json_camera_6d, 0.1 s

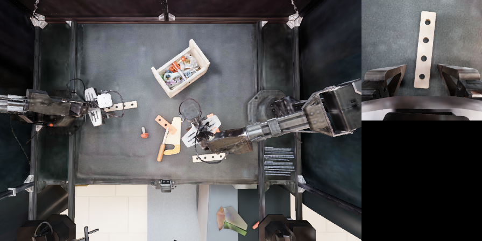R 58 19 735, -20 -25 95, -83 55 -3, 33. L -314 -62 806, 40 -8 91, 25 97 -3, 58. Camera 817, 0 -4 -100
{"right": {"position": [0.058, 0.019, 0.735], "rotation": [0.518, 0.796, 0.312, -0.832, 0.553, -0.028], "gripper": 0.033}, "left": {"position": [-0.314, -0.062, 0.806], "rotation": [0.882, -0.243, -0.405, 0.253, 0.967, -0.028], "gripper": 0.058}}

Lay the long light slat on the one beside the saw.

{"right": {"position": [0.018, 0.017, 0.731], "rotation": [0.575, 0.752, 0.324, -0.784, 0.619, -0.044], "gripper": 0.049}, "left": {"position": [-0.310, -0.062, 0.801], "rotation": [0.874, -0.241, -0.421, 0.252, 0.967, -0.032], "gripper": 0.058}}
